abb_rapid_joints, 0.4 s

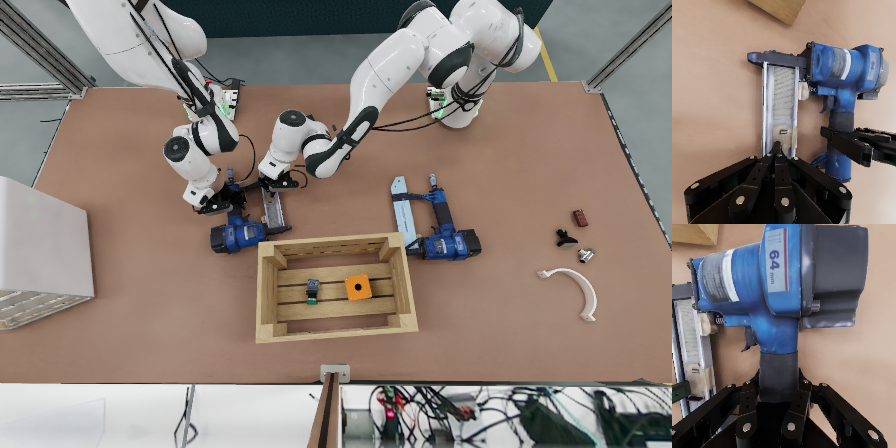R joints 14 15 7 -148 9 168 -2, 428 -366 21, 6 7 -100, 25 -97 -5, 55. L joints -55 58 -12 -75 22 156 -92, 376 -228 41, 20 -37 -91, 23 -88 41, 0. Camera 824 27 937, -34 -2 -94, 0 100 -2
T_ROB_R: MoveAbsJ [13.6,14.6,6.6,-148.4,8.8,167.9,-2.2], vmax, fine, tool0;
T_ROB_R: g_MoveTo 54.6;
T_ROB_L: MoveAbsJ [-55.1,57.6,-11.7,-75.4,22.0,155.7,-92.3], vmax, fine, tool0;
T_ROB_L: g_MoveTo 0.0;

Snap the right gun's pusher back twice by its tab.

T_ROB_R: g_MoveTo 13.7;
T_ROB_L: MoveAbsJ [-56.3,61.7,-12.2,-70.3,21.7,154.9,-91.6], vmax, fine, tool0;
T_ROB_L: g_MoveTo 0.4;
